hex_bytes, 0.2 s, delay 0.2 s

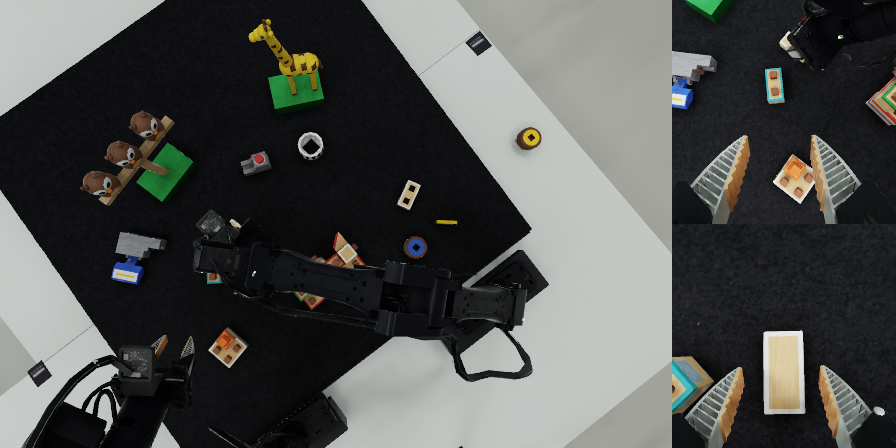R -221 785 19, -43 85 31, 66 6 75, 51. L -262 585 -168, 2 82 57, 100 2 -5, 41. Camera 833, 0 100 6, 100 0 0

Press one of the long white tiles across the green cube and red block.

8027FE8078008008006D88008008008008008008E4
